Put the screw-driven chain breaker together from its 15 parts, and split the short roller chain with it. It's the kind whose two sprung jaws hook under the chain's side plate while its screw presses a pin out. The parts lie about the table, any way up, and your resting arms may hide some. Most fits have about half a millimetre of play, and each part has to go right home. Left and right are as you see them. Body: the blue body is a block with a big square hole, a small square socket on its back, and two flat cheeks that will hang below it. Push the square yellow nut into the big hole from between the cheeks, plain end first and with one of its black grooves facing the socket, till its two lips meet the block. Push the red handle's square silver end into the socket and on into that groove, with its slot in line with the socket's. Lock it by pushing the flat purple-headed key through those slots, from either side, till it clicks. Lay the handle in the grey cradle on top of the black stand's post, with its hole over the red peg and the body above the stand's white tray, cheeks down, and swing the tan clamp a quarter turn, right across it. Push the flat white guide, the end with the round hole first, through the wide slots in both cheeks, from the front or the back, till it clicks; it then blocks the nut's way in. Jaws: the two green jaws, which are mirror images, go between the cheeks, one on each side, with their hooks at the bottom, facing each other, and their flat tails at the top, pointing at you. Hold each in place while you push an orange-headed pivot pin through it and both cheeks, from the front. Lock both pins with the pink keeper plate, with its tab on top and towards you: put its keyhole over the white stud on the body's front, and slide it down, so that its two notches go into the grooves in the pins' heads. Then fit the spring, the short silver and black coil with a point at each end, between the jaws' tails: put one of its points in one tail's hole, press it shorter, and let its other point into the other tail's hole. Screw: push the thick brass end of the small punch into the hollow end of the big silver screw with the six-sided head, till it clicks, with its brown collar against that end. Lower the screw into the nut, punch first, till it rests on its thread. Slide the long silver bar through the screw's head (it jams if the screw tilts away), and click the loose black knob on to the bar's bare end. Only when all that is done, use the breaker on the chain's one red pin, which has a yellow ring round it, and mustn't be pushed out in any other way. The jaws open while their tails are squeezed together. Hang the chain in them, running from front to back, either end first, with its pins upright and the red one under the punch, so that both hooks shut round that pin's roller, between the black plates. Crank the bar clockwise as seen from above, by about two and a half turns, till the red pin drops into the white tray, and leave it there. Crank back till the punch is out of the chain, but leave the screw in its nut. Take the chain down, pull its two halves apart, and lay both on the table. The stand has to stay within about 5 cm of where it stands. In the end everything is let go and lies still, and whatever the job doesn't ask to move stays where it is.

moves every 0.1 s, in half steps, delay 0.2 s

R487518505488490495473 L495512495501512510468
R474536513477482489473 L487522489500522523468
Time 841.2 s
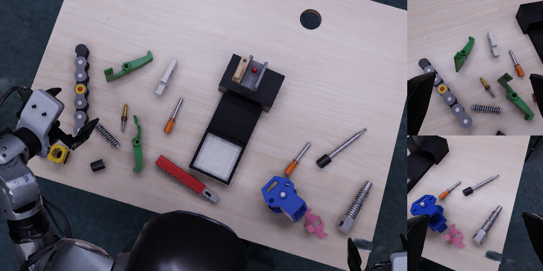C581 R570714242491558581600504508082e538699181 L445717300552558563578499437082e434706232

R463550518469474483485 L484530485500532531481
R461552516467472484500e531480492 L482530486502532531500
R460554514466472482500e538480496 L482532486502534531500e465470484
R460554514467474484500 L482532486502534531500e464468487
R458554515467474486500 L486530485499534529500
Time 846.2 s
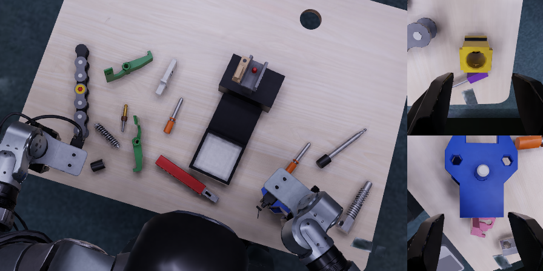C581 R544751254495600504572500570056e556697215 L423752282498600499465498406050e419690238

hold
R503514503501502498500
R505528505
R505526503
R509524502499502496500
R504524501
R502524500
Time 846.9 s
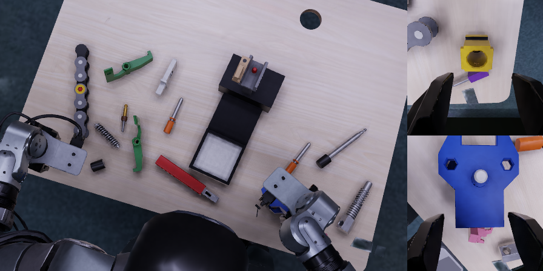C581 R544754255497600505572499569056e555699215 L423752282498600499465498406050e419690238

R501520498
R501518496
R501516496
R500514498
R499514496
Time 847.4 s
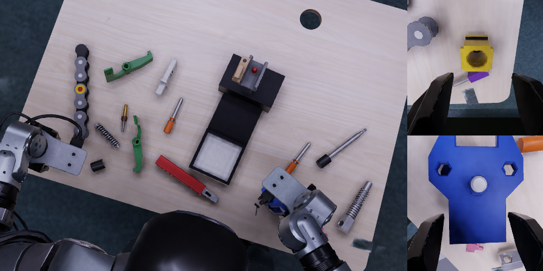C581 R545758255498600505572498569056e553700215 L423752282498600499465498406050e419690238

R499514496
R499512496
R499508496
R499504494
R499504494498502500460
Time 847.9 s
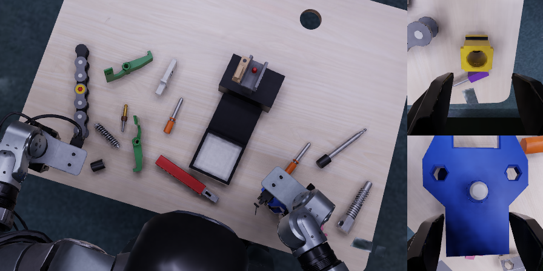C581 R545761256498600505572498569056e552701215 L423752282498600499465498406050e419690238

R499502496498502500460
R499502496498502500460
R501502496498500500461
R499502496500500500461
R499502496500500500461
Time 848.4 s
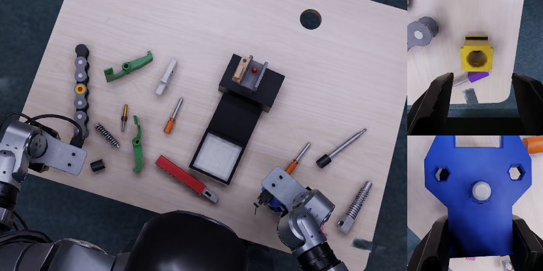C581 R545761255498600505572498569041e552701215 L423752282498600499465498406050e419690238

R501502496
R501502496
R501502496
R499502496
R501502496
R501502496
R499502496
R499502496
R501502496
R501502496
R499502496
R501502496
R501502496
R501502496
R501502496
R501502496
R501502496 L500516502
R499502496 L501526506500498502500
R499502496 L501534504
L500532498
R501502496 L497526497
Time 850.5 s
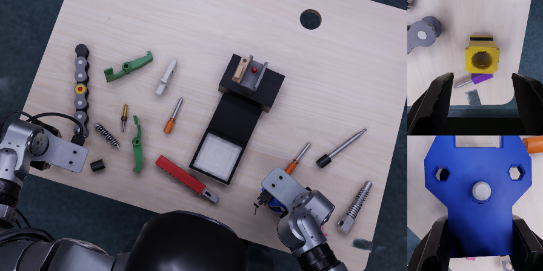C581 R545761255498600505572498569041e552701215 L423754283498600500466499406050e420691240

L501524496
L501522496
L503522495
L501522496
L503516495
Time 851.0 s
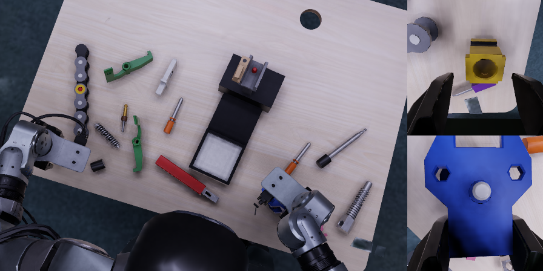C581 R545761255498600506572498569041e552701215 L422759284497600500466499406050e421693241

L503510495
L503506495
L503506497
L503506497
L503504497
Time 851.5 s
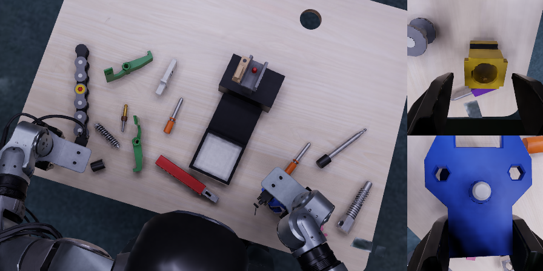C581 R545761255498600506572498569041e552701215 L422761284497600499466498406050e422693242

L505504495
L505504497
L505504497
L503504497
L503504497
L503504497
L503504497
L503504497
L503504497
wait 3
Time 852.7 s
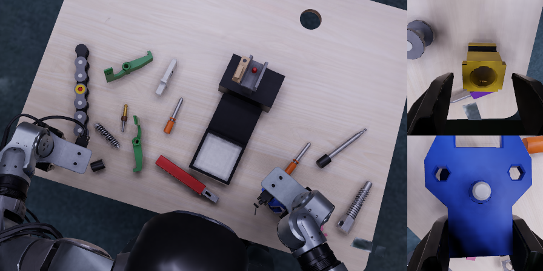C581 R545761255498600506572498569041e552701215 L423761283497600499466498406050e422694242

R499502496
L500504500502500501500
L500508502
L500506500
hold
L498500499498498500460
L498500499498498500460
L498500499498498500463
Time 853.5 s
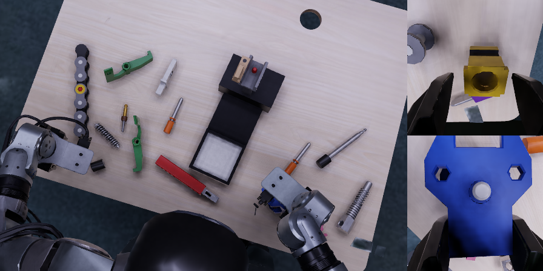C581 R545761255498600506572498569041e552701215 L423762283497600500465499406043e423694242

L498500499498500500466
L498500499498500500466
L498500499500500502466
hold
hold
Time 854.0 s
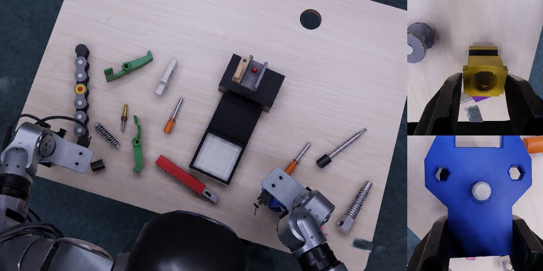C581 R545761255498600506572498569041e552701215 L423762284497600500466499406035e423694242

hold
hold
hold
hold
hold
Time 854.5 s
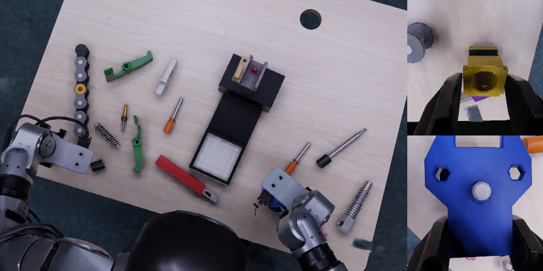C581 R545761255498600506572498569041e552701215 L423762283496600500466499406035e422694242

hold
R500476500 L500476500
R498448500 L500452500
R489450515508490500490 L506428507502504493490
R483466529514480499490 L516414521508510483490
R484482533516476498490 L518414520509512479490
R482490535518474498490 L528414520510516475490
R479496540522472497490 L535414522512518474490
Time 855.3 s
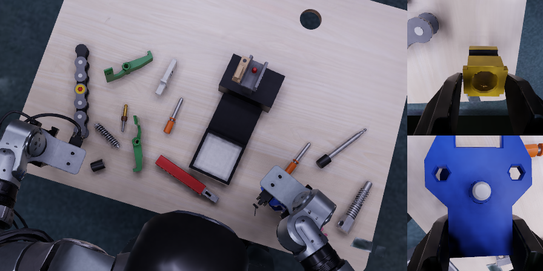C581 R544754257498600508568495573041e554699215 L422751283498600500463499407035e419689239

R477498541522474498490 L536416522512520474490
R471500538523474500490 L542418518510520475490
R468500537523476500490 L546416517508522475490e485454508
R466500537523476502490 L545420515508522475490e488450511
R464498536524478504490 L549424514509524477490
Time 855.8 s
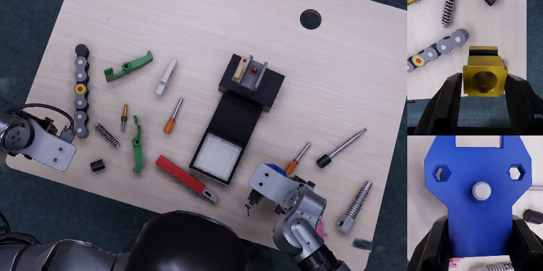C581 R539754264497597523554483582041e554700215 L428734286514599505452511413035e415681238

R459496535524478506490 L559426514508524473490
R457494536523480509490 L556426511507524478490
R455492534525480508490 L560430508505524480490e499454519
R452490531523482511490 L564432507504526483490e500448523
R450488531524482513490 L570432507503526481490
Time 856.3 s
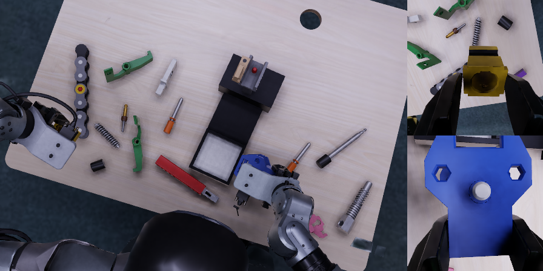C581 R531754271489592538541470586041e552701214 L437719287529596504440521423035e414673241

R448486530524484514490 L578436507505524478490
R447484526525486516490 L577442503502524483490
R447482526525486516490 L578448499501526487490
R464486520517490512490 L551466499499516490490
R453480520523490517490 L553472497499514490490
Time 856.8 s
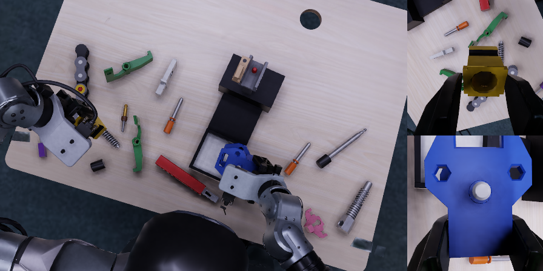C581 R522752276476583551535458584041e549702212 L452707289537593499427528437035e415664247

R441474521529490524490 L564468498499516490490
R428464524535488530490 L566466500500518492490e533438531
R428456524535488532490 L555474498498512492490
R431452522534492535490 L549476500499508490490
R434450517532494537490 L551470506503508489490
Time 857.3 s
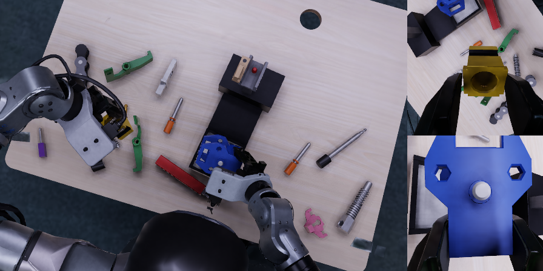C581 R511748280462567564535447577041e547704210 L463702287538592492420528447035e420653254

R439446513531498540490 L554476503502510491490
R447444509531500540490 L559476504502512493490
R454442507529502542490 L569476503502512493490
R460442506527504543490 L575476504502512491490e530500529
R474458504518502531490 L555478507502508491490
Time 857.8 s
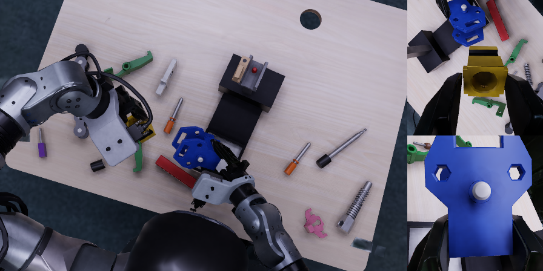C581 R499739283447539575548441565041e544705208 L473699286538592487415528455035e427646258

R480456503516504531490 L550472512506504490490
R484454502517506535490 L551470514510506491490
R486462501514504530490 L540478511509504494490
R490462501514506530490 L532462519516504490490
R494462500514508531490 L518462520515500492490
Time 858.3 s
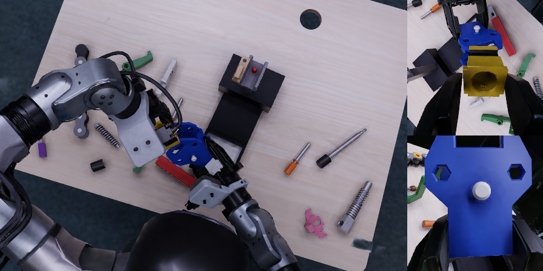C581 R495731284444516581564445554041e541706207 L483701284536591479413525458035e431649264

R494462500512508532490 L507480511507498496490
R496468499511506528490 L504486509
R500472500509506527490 L502488510
R500474500508506525490 L502488510
R502478500507506521490 L502488510
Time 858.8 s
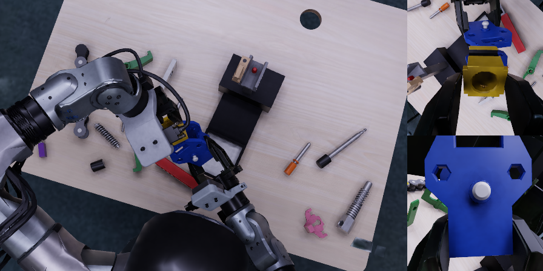C581 R495725284448500585576453546041e539707207 L486698285538591483413529461035e431651265

R498480499504504517490 L502488510
R500482498504504517490 L502488510
R500480500505504519490 L502488510
R502482500507504519490 L502488510
R498486500503502514490 L501488510
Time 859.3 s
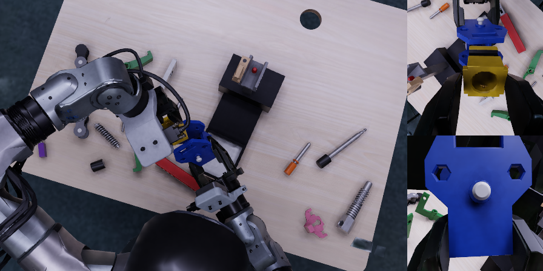C581 R496723284452491587582460541041e538707207 L486698285538591483413529461035e431652265

R496488499502500510490 L502488508
R494488501501500506490 L502488508
R494488500503498505490 L502488510
R494488500503498505490 L502488508
R494488500503498505490 L502488510
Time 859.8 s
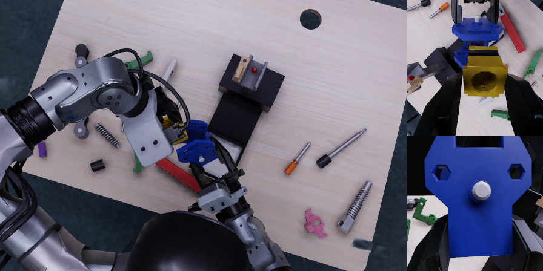C581 R497722284454488588585464539041e537707207 L486698285538591483413529461035e431652265

R494490501 L502488510
R494490501 L502488510
R494492501 L502488510
R494492501 L502488508
R494492501 L502488508
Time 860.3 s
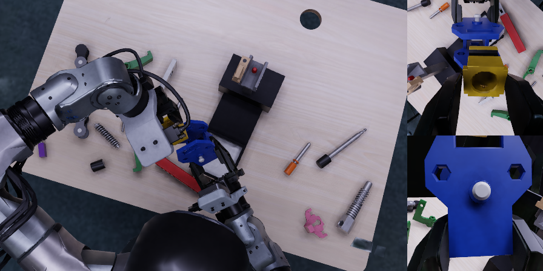C581 R497722284454487588585464539041e537707207 L486698285538591483413529461035e431652265

R496492501 L502488508
R496492501 L502488508
R496494501 L502488510
R496494499 L502488508
R496494499 L502488510
R496494499 L502488510
R496496499 L502488510
R496494499 L502488510
R496496499 L502488510
R496496499 L501490506
R496496499 L501492506
R496496499 L501492506
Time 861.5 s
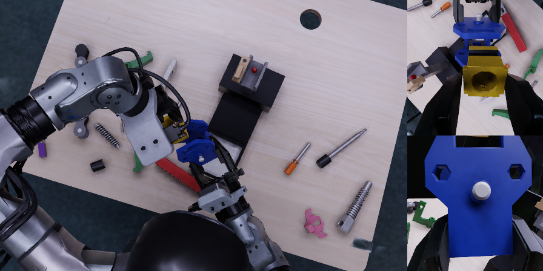C581 R497721284454486588585465539041e537708207 L486698285538591484413530461035e431652265

R496496499 L501492506
R496496499 L501492506
R498496500 L501492506
R498498500 L501494504
L501494506
L501494504
L501494504
L501494504
L500498502503498495490
L502500500502498493490
L503504495504498491490
L502506493504500493490
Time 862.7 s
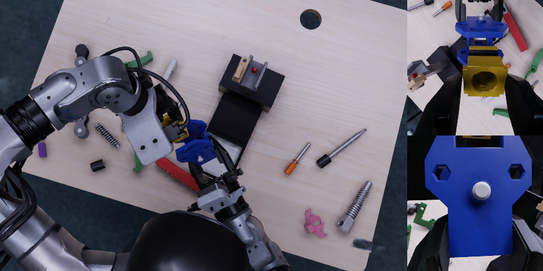C581 R496721284454485588585465539041e537708207 L486697286540591485413531461035e431652265

L500506494
L501506496
L502506500
L502508500
L504510499
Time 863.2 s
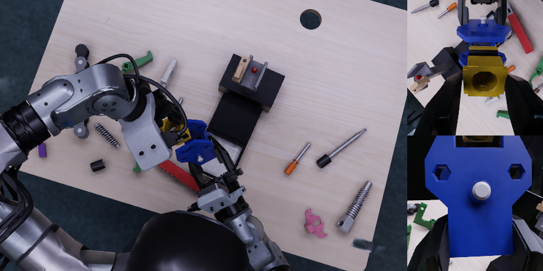C581 R496721284454485588585465539041e537708207 L487698285543589487415535462035e429652264

L505510497
L505512497
L505512497
L504512499
L502508500
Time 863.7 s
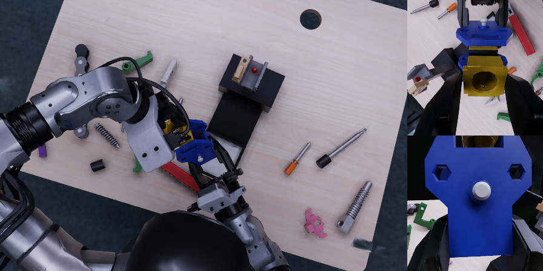C581 R496721284454485588585465539041e537708207 L488700284543589487415536462035e430652264

hold
hold
hold
R497488503
R491476506502502501490
R487468507
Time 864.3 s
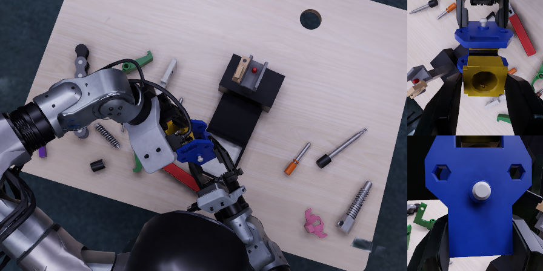C581 R496721284454485587585465539041e536708207 L488701284543589487415535462035e430653264

R487470507
R487472505
R487472505
R492482502
R496490501
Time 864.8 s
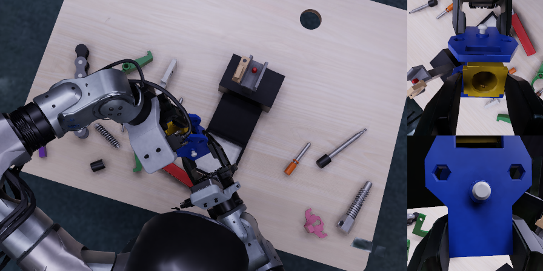C581 R494715285455484588586466538041e535708206 L488701284543589487415535462035e430653264

hold
hold
hold
hold
hold
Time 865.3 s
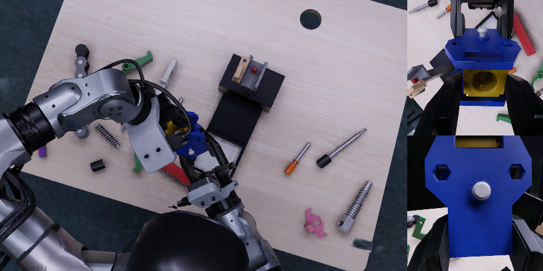C581 R493713286455484588586466538041e535708206 L488701284543589487415535461035e430653264

R500502500
R498498500
R496494501
R496492501
R494490501
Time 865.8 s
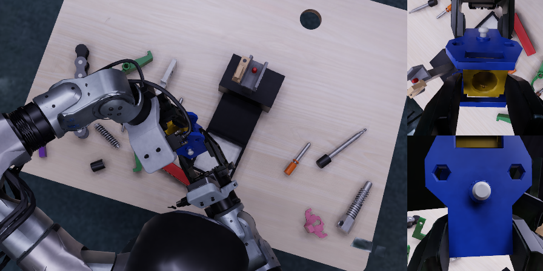C581 R493713286455484588586466538041e535708205 L488701284543589487415535461035e430653264

R494490501
R496494501
R496492501
R494488501
R494486501
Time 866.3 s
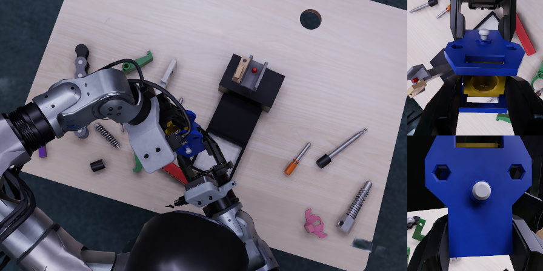C581 R492711286455485588586466538041e534708205 L488701284543589487415535461035e430653264

R494488501
R494488500
R492488500
R494490501
R494490501
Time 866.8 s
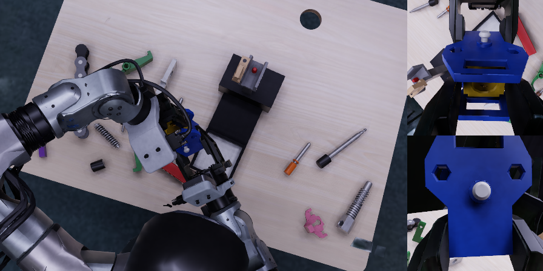C581 R491710286455485588586466538041e533708205 L488701284543589487415536461035e430653264

R496490501
R496490501
R496490501
R496490501
R496490501
R496492501
R494490501502498501490
R494490501502498500490
R493486504
R494494501
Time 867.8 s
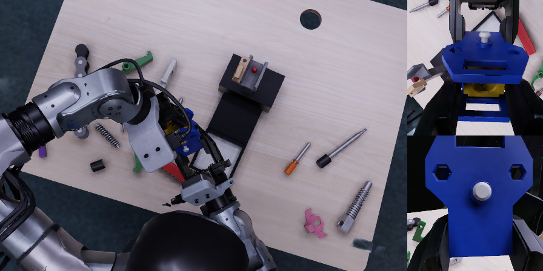C581 R490709286455485588586466538040e533708205 L488701284543589487415536461035e430653264

R494494501
R496498501
hold
hold
R502504500
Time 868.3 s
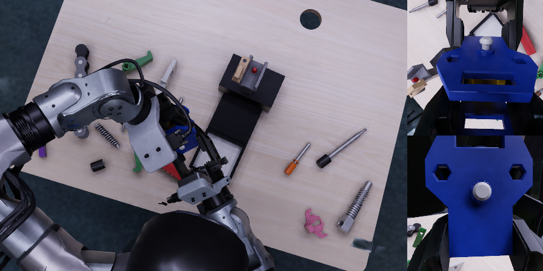C581 R489706287454484588586465538040e532708205 L488701284543589487415535461035e430653264

R502504500
R500504500
R500506500
R500506500
R500506500
R500506500
R500506500
R502506500
R502506500
R500504500
R500506500
R500506500
R500506500
R500504500
R502504500
R502504500
R500504500
R500504500
R500504500
R502504500
R502504500
R500504500
R500504500 L500498500498500500514
R500504500 L500498500498500500507
R500504500 L500500500500498500505
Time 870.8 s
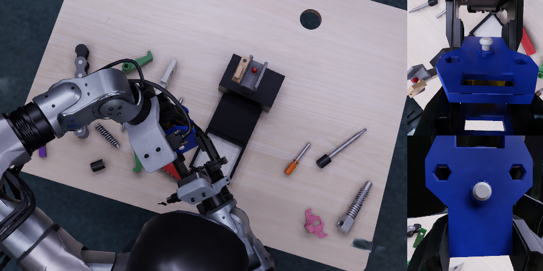C581 R489706287454484587585465539040e532708205 L488701284543589487415535461035e430653264

R502504500
R500504500
R500504500
R500504498
R500504500
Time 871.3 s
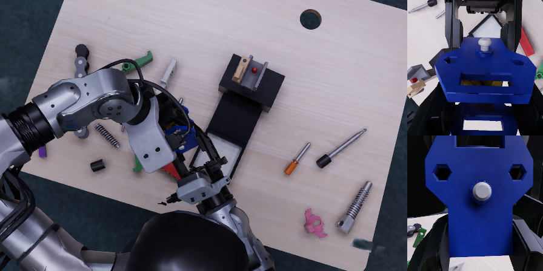C581 R489706287454484587585465539040e532708205 L488701284543589487415535461042e430653264

R502504500
R502504500
hold
R500504500
R500504500
R500504500
R500504498
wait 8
L494486501
L486474503
L481462505
L479456505
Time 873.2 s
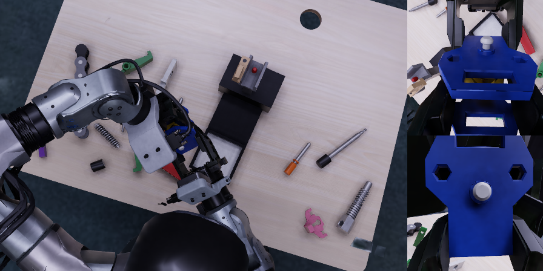C581 R489706287454485587585465539040e532708205 L487700284543590487415535461042e429652264

L466444511500498500500
L450434515502494501500
L435452519507484504495
L424476519510476508495
L434496515508476508500
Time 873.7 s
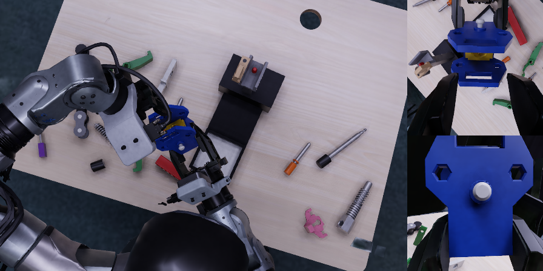C581 R489707287454485588585465539040e532708205 L480689287542590490415535460041e426651260

L432502515511476510500
L426504517511474510500
L428504516509474510500
L427508512507474511500
L422512509506472509500
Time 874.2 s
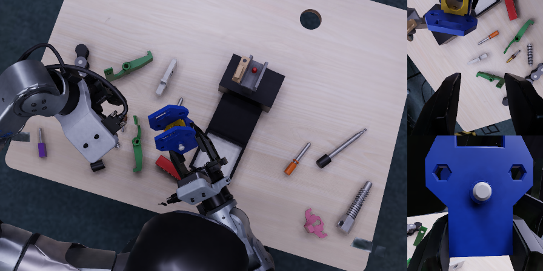C581 R489707287454485588585465539040e532708205 L464687291539592506423536447037e419653251

L421512506506470509500
L422518501504472507500
L421524497502472508500
L418528496500472506500
L421536491497470505500
